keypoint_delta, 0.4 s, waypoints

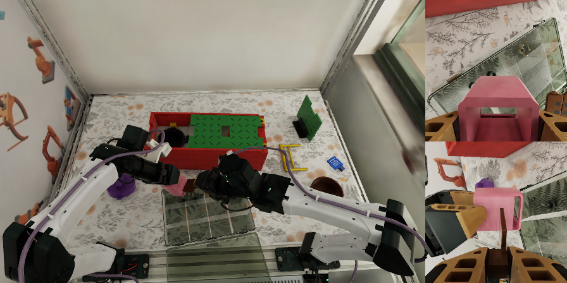R -34 685 292, -75 58 30, 56 81 -18, 14. L -128 726 326, 58 81 10, 80 -54 -26, 54. Camera 879, 1 84 54, 100 -1 0

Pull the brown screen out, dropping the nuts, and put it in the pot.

R506505499506510496490487501 L498504501457530512521483491
